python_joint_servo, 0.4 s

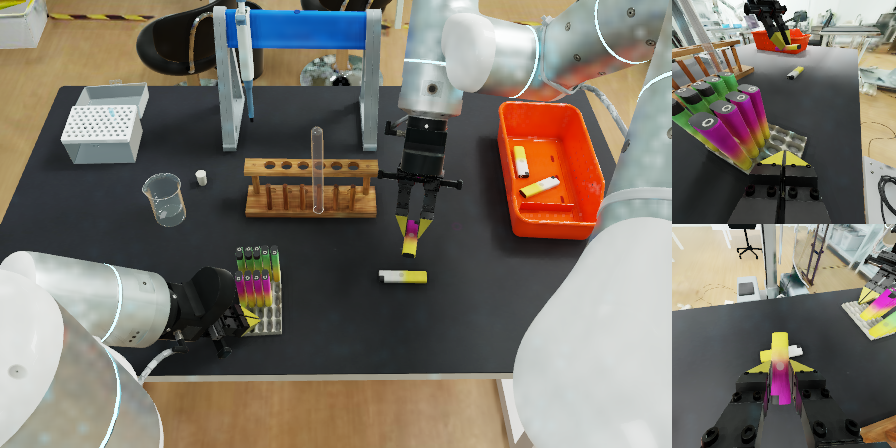R joints -131 34 -25 83 -24 15 -67, 689 -125 75, -60 11 -79, 21 98 -2, 21. L joints 80 76 68 117 61 96 -11, 550 138 20, 31 -64 -71, -91 -43 -1, 0. Camera 66 24 859, 63 -2 -78, -2 -100 1
right.servo_j([-2.294, 0.586, -0.428, 1.441, -0.427, 0.266, -1.166])
right.gripper.move(0.021)
left.servo_j([1.392, 1.327, 1.189, 2.037, 1.060, 1.674, -0.195])
left.gripper.move(0.000)

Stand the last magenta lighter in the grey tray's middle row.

right.servo_j([-2.215, 0.675, -0.487, 1.589, -0.359, 0.412, -0.863])
right.gripper.move(0.009)
